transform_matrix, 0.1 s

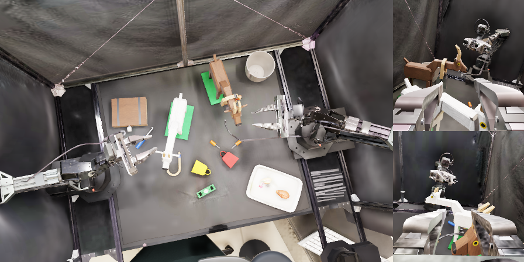R 73 -189 300, 11 99 7, 99 -11 10, 35. L 59 184 295, 22 -98 -3, -96 -22 17, 42. Camera -89 61 1346, 15 -4 -99, -19 -98 1
right matrix: -0.108 0.989 0.105 0.073 -0.059 -0.112 0.992 -0.189 0.992 0.101 0.070 0.300; gripper: 0.035
left matrix: 0.169 -0.962 0.215 0.059 0.006 -0.217 -0.976 0.184 0.986 0.167 -0.031 0.295; gripper: 0.042

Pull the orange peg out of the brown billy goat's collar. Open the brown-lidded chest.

right matrix: -0.137 0.987 0.080 0.094 -0.047 -0.087 0.995 -0.201 0.989 0.133 0.059 0.295
left matrix: 0.236 -0.919 0.314 0.082 0.014 -0.320 -0.947 0.192 0.972 0.228 -0.063 0.287
